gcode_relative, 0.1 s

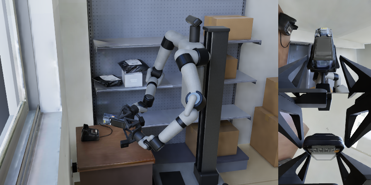R 439 192 203, 75 60 -28, -2 44 90, 69. L 405 215 193, 62 -70 36, -2 45 89, 89. Camera 494 1736 935, -10 -93 -34, -99 11 0

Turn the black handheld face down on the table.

T1 G91 G1 X0.1 Y0.6 Z0.4 A0.0 B0.0 C0.0 S28.4
T2 G91 G1 X0.8 Y-1.3 Z0.8 A0.0 B0.0 C0.0 S86.0
